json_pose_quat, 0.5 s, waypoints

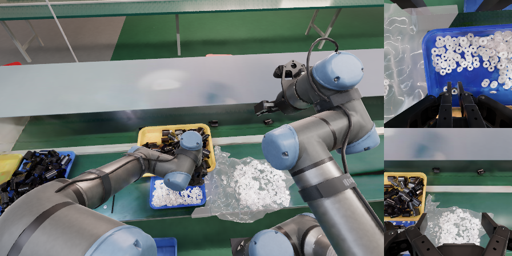R 372 -304 413, 49 2 -87, 3 -100 -1, 88. L 313 -31 54, 0 0 -100, 2 100 0, 12. Camera -89 -11 908, 64 -3 -77, -6 -100 -1
{"right": {"position": [0.372, -0.304, 0.413], "rotation": [0.009, -0.967, -0.014, -0.253], "gripper": 0.088}, "left": {"position": [0.313, -0.031, 0.054], "rotation": [0.002, -0.012, -1.000, 0.002], "gripper": 0.012}}

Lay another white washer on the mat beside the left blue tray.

{"left": {"position": [0.293, 0.120, 0.197], "rotation": [-0.009, 0.167, -0.983, 0.078], "gripper": 0.011}}
